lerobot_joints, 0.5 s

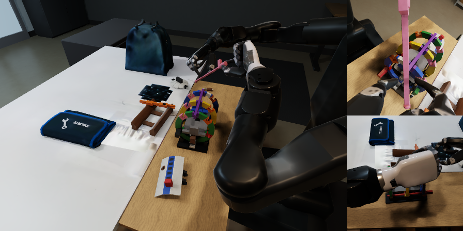R joints -61 -48 56 16 30 -16 30, 459 -87 196, -36 69 -63, 73 63 28, 26, tips 9 92 176, 9 138 189, -6 89 119, -24 94 123, -44 99 121. L joints -63 39 -61 -40 90 -6 -21, 385 -37 274, 89 -36 -28, -31 -93 22, 14, tips -13 105 175, -12 145 177, 3 103 116, 23 104 115, 41 111 118. Camera 312 608 570, 28 -72 -63, -93 -36 0
{"right_j1.pos": -60.5, "right_j2.pos": -47.7, "right_j3.pos": 56.3, "right_j4.pos": 15.8, "right_j5.pos": 30.4, "right_j6.pos": -15.8, "right_j7.pos": 30.3, "right_grip.pos": 31, "right_thumb_x.pos": 9.0, "right_thumb_y.pos": 91.9, "right_thumb_z.pos": 176.0, "right_index_x.pos": 9.2, "right_index_y.pos": 138.2, "right_index_z.pos": 188.7, "right_middle_x.pos": -5.8, "right_middle_y.pos": 89.1, "right_middle_z.pos": 118.7, "right_ring_x.pos": -24.1, "right_ring_y.pos": 94.1, "right_ring_z.pos": 123.4, "right_little_x.pos": -43.8, "right_little_y.pos": 98.6, "right_little_z.pos": 121.4, "left_j1.pos": -63.3, "left_j2.pos": 39.4, "left_j3.pos": -60.9, "left_j4.pos": -39.6, "left_j5.pos": 90.1, "left_j6.pos": -5.5, "left_j7.pos": -21.0, "left_grip.pos": 16, "left_thumb_x.pos": -13.2, "left_thumb_y.pos": 105.4, "left_thumb_z.pos": 174.7, "left_index_x.pos": -12.1, "left_index_y.pos": 144.8, "left_index_z.pos": 177.5, "left_middle_x.pos": 3.4, "left_middle_y.pos": 103.4, "left_middle_z.pos": 116.2, "left_ring_x.pos": 22.6, "left_ring_y.pos": 103.8, "left_ring_z.pos": 115.3, "left_little_x.pos": 40.6, "left_little_y.pos": 111.5, "left_little_z.pos": 117.8}

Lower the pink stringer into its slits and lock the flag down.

{"right_j1.pos": -44.8, "right_j2.pos": -60.6, "right_j3.pos": 45.2, "right_j4.pos": -5.2, "right_j5.pos": 23.5, "right_j6.pos": -7.8, "right_j7.pos": 12.3, "right_grip.pos": 37, "right_thumb_x.pos": 9.1, "right_thumb_y.pos": 92.6, "right_thumb_z.pos": 175.8, "right_index_x.pos": 9.2, "right_index_y.pos": 137.8, "right_index_z.pos": 188.6, "right_middle_x.pos": -5.8, "right_middle_y.pos": 89.2, "right_middle_z.pos": 118.7, "right_ring_x.pos": -24.1, "right_ring_y.pos": 94.1, "right_ring_z.pos": 123.3, "right_little_x.pos": -43.8, "right_little_y.pos": 98.6, "right_little_z.pos": 121.4, "left_j1.pos": -63.3, "left_j2.pos": 39.4, "left_j3.pos": -60.9, "left_j4.pos": -39.6, "left_j5.pos": 90.1, "left_j6.pos": -5.5, "left_j7.pos": -21.0, "left_grip.pos": 0, "left_thumb_x.pos": -13.2, "left_thumb_y.pos": 105.3, "left_thumb_z.pos": 174.7, "left_index_x.pos": -12.1, "left_index_y.pos": 144.9, "left_index_z.pos": 177.5, "left_middle_x.pos": 3.4, "left_middle_y.pos": 103.4, "left_middle_z.pos": 116.2, "left_ring_x.pos": 22.6, "left_ring_y.pos": 103.8, "left_ring_z.pos": 115.3, "left_little_x.pos": 40.6, "left_little_y.pos": 111.5, "left_little_z.pos": 117.8}
